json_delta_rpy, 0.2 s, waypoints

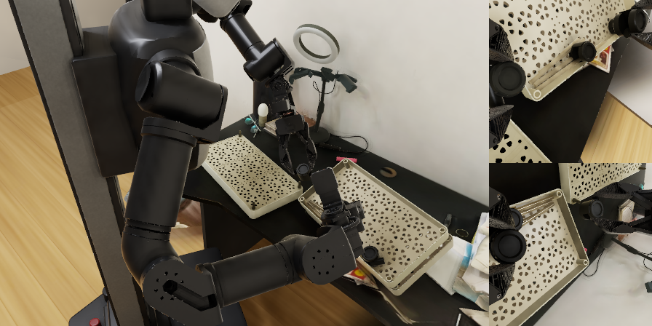R 377 -225 166, 48 71 -51, 86 -28 43, 38. L 372 -2 120, 4 -62 -78, -86 38 -35, 49. Camera -92 -861 886, 25 75 -61, 95 -32 0

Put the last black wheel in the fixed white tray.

{"right": {"position": {"x": -0.1, "y": 0.1, "z": -0.1}, "grip": 0.00}, "left": {"position": {"x": -14.4, "y": -63.6, "z": 10.6}, "rotation": {"roll": -3.0, "pitch": -1.5, "yaw": -3.9}, "grip": 0.07}}
